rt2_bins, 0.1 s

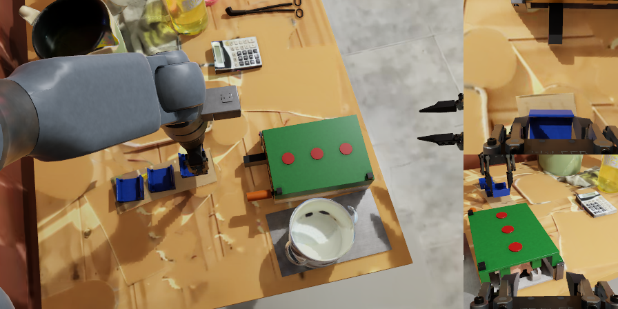R 493 -288 133, 14 84 -53, 99 -17 0, 51. L 450 122 50, 0 0 -100, -98 -19 0, 48. Camera 158 -8 868, 35 8 -93, 3 -100 -7

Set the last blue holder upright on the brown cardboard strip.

0 128 128 128 128 128 128 127 127 129 120 128 128 128 244
